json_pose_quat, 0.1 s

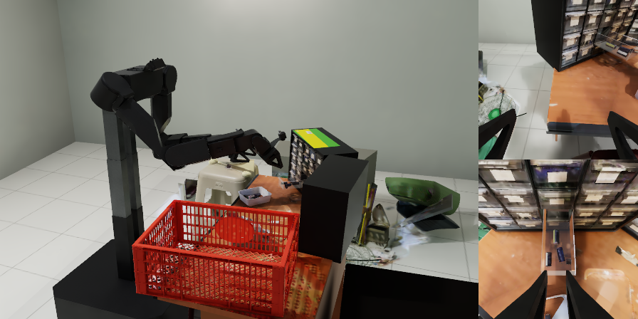R 632 37 158, 54 39 -75, 59 -81 0, 20. L 439 233 103, 94 0 -34, 1 -100 2, 99. Camera 1076 -1668 822, -32 88 -34, 94 34 0
{"right": {"position": [0.632, 0.037, 0.158], "rotation": [0.111, -0.889, -0.289, -0.337], "gripper": 0.020}, "left": {"position": [0.439, 0.233, 0.103], "rotation": [0.005, 0.819, 0.011, 0.574], "gripper": 0.099}}

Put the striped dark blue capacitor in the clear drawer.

{"done": true}
